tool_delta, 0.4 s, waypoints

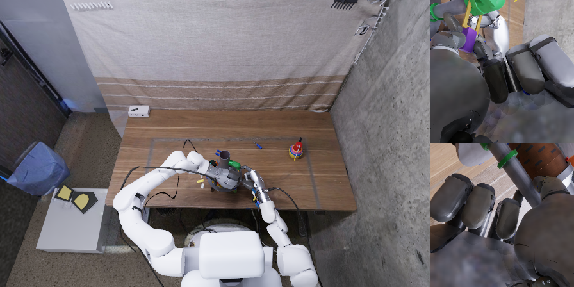R 100 1227 590, -88 26 39, -40 0 -92, 19, tips -47 -151 229, -45 -175 230, -22 -142 136, 2 -144 130, 17 -149 127. L 76 1165 537, 35 65 68, 92 -8 -39, 10, tips -68 160 211, -67 179 213, -40 150 120, -16 154 117, 1 158 112. Camera 1402, -1 84 54, 100 2 0

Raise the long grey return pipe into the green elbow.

R500500500500500500481t500500500i500500500r500500500 L509500510499502499490t500500500l500500500
